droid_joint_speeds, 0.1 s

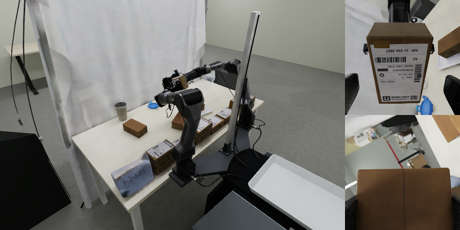R joints 12 111 -81 88 63 3, 406 -5 284, 17 96 -21, -47 -11 -88, 78. L joints -13 79 -43 75 -49 7, 312 60 323, 49 -85 -17, -45 -8 -89, 98. Camera -414 759 815, 60 -57 -56, -69 -73 0

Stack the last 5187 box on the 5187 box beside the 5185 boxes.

[-0.01, -0.02, 0.02, 0.00, 0.01, 0.00, 0.33, 0.04, 0.01, 0.00, 0.01, -0.02, 0.00, 0.00]
